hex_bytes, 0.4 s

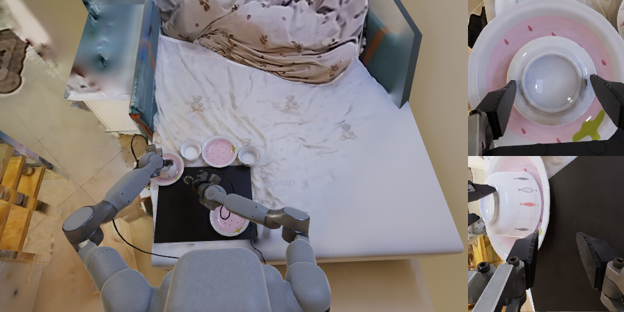R -231 1293 472, -56 69 46, 68 70 -21, 38. L -356 1283 549, -7 94 35, 98 -1 21, 69. Camera 1367, 1 90 43, 100 -1 0

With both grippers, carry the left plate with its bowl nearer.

800800800800800800A308068047FE7F98077FE43D
